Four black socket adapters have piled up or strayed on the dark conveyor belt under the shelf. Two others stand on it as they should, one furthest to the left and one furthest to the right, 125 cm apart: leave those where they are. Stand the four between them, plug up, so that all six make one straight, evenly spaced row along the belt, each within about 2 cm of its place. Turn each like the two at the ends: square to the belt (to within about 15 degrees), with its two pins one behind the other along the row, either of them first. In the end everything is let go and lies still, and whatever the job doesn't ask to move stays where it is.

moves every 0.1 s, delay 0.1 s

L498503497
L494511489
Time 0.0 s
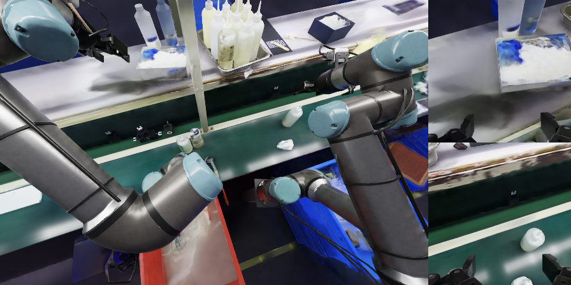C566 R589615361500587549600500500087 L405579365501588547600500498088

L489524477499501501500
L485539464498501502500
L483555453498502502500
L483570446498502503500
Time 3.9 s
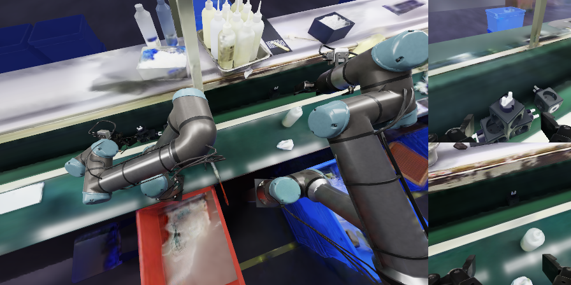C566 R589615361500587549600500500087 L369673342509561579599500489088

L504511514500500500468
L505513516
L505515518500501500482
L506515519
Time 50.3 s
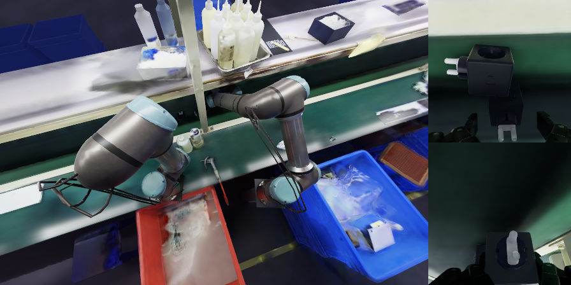C566 R460705404432558454556500417058 L371699369483584552405501468080

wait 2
R503500501506495503490
R506500502512491506490
R508499503518487509490
R510499504523485511490
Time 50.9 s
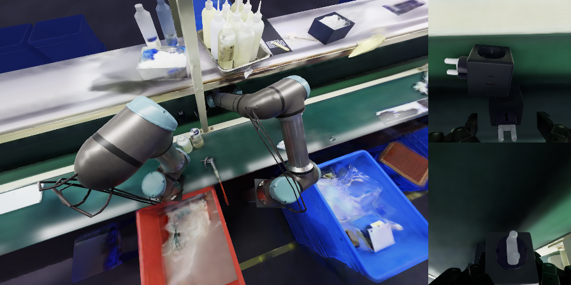C566 R461705404432558454560507420058 L371699369483584552405501468080

R511498504525483512490
R511498504526483513490
R511498504526482513490
R511498504526482513490
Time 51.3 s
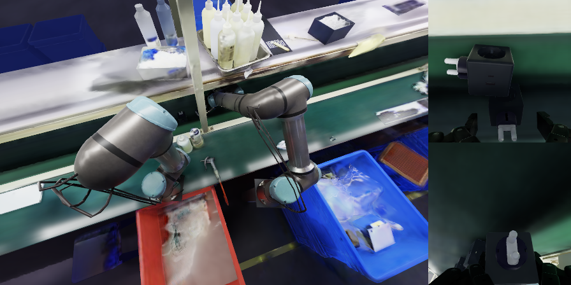C566 R463705405432560457568529432058 L371699369483584552405501468080

R512499504527482512490
R512499504527481512490
R512499505527481512490
R512499505527481511490
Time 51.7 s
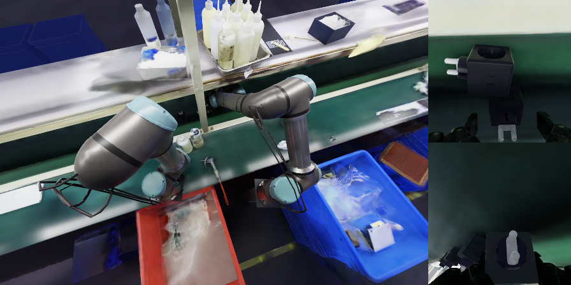C566 R466704406432562460573549452058 L371699369483584552405501468080

R511499505526481511490
R511499505526480511490
R511499505526480511490
R512499505526480511490
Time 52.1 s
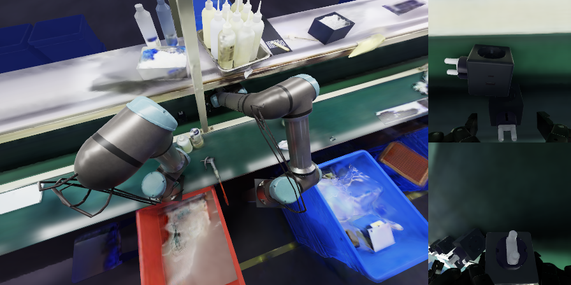C566 R468704407432563462573564476058 L371699369483584552405501468080

R512499505526480510490
R512500505526480510490
R512500505526479510490
R511500505526479510490
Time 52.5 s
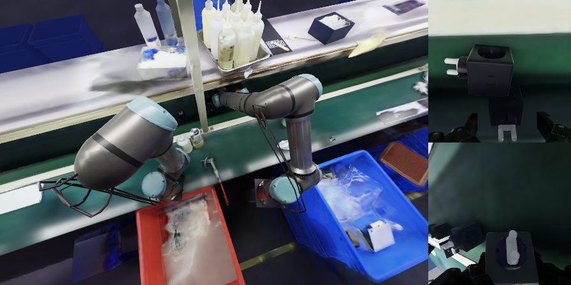C566 R471704408433565465569573503058 L371699369483584552405501468080

R511500505526479510490
R511500505526479510490
R512500505526479509490
R512500505526479509490
